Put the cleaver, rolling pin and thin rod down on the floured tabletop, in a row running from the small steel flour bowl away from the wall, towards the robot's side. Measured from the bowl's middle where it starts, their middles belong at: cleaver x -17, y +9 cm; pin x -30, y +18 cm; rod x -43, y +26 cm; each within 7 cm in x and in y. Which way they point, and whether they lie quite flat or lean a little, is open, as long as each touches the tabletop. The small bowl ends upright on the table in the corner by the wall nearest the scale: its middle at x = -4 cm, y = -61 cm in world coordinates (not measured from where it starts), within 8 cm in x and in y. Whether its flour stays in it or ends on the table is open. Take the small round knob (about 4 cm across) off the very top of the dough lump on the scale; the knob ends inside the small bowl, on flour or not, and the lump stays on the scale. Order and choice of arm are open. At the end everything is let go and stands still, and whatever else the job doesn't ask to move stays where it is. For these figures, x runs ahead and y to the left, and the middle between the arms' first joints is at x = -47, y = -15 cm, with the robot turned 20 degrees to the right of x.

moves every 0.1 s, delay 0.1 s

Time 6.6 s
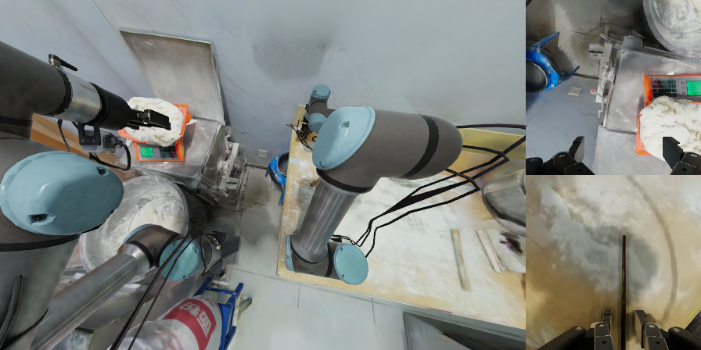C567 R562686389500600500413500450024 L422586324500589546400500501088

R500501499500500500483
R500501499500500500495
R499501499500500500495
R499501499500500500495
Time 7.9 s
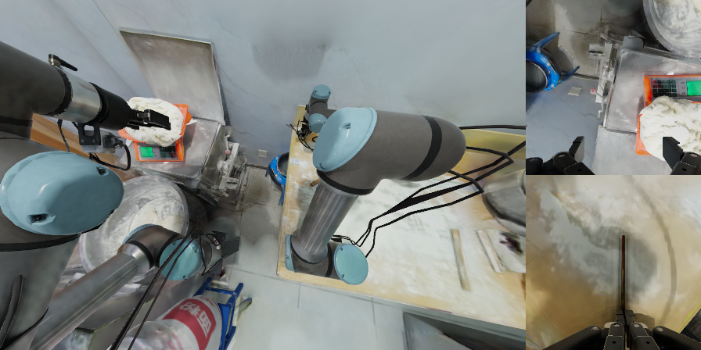C567 R562684387500600500413500450005 L422586324500589546400500501088

R498477488
R498480490
R498480490
R498480490
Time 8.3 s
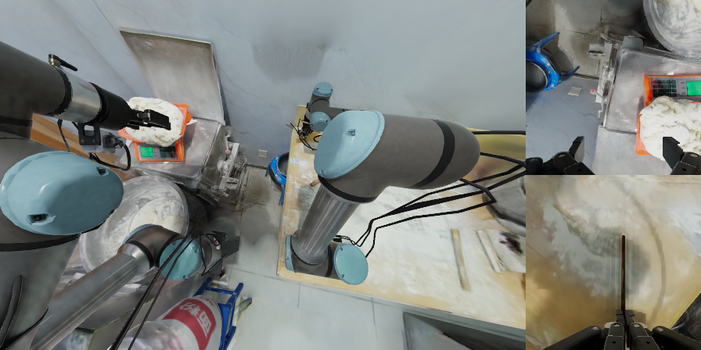C567 R562680385500600500413500450005 L422586324500589546400500501088

R497479489
R497478488
R497477488
R497477488
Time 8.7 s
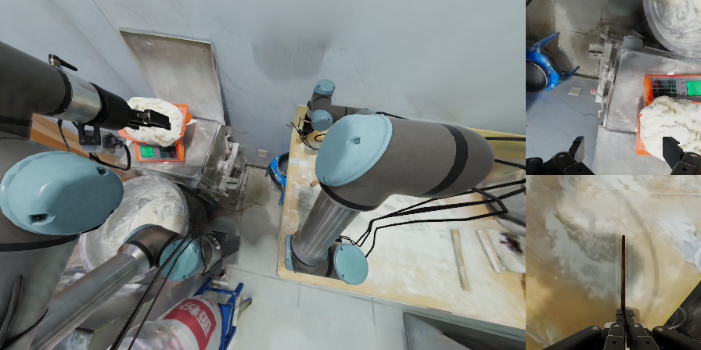C567 R561675382500600500413500450005 L422586324500589546400500501088

R498480490
R498480490
R498480489
R498478489
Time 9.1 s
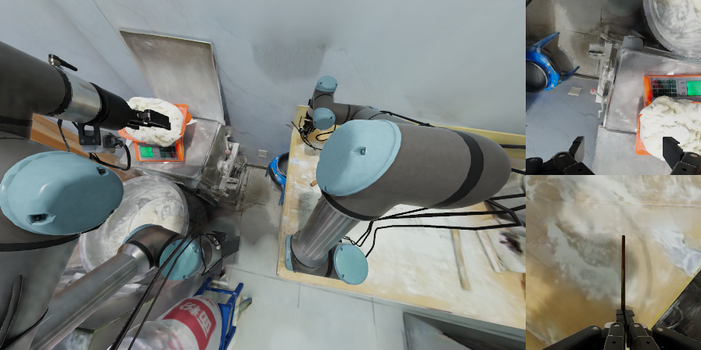C567 R561670380500600500413500450005 L422586324500589546400500501088

R498478488
R497477488
R497477488
R498480489
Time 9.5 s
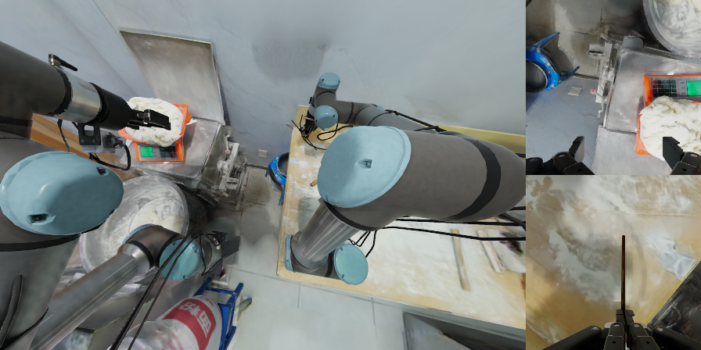C567 R561665377500600500413500450005 L422586324500589546400500501088

R498485492
R499490495
R499494497
R499496499
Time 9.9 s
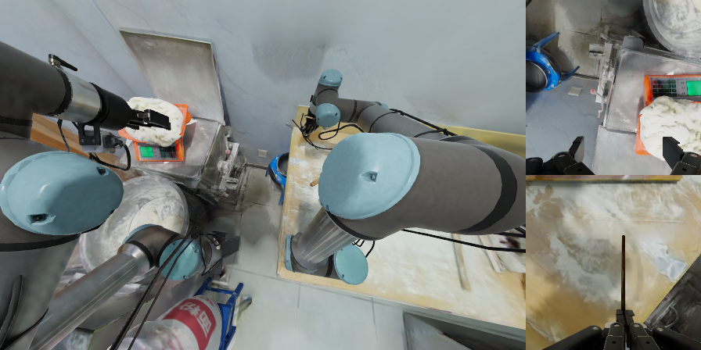C567 R560662375500600500413500450005 L422586324500589546400500501088

R499498499
hold
hold
hold
